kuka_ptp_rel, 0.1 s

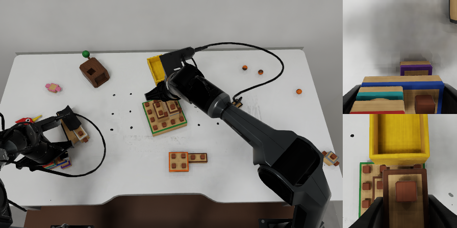R joints 44 116 -102 -15 52 30, 402 7 197, 48 18 -86, 32 -95 -2, 31. L joints 19 92 -41 -1 40 -4, 236 377 51, 1 -1 -100, 38 -93 1, 63. Camera -1 4 850, 44 0 -90, -2 -100 -1

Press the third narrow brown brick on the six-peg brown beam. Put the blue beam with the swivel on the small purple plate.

R: PTP_REL {A1 -0.03, A2 0.11, A3 0.51, A4 -0.08, A5 -0.59, A6 0.15}
R: GRIP(0.0)
L: PTP_REL {A1 -0.07, A2 0.14, A3 0.41, A4 0.17, A5 -0.56, A6 -0.32}
L: GRIP(21.6)
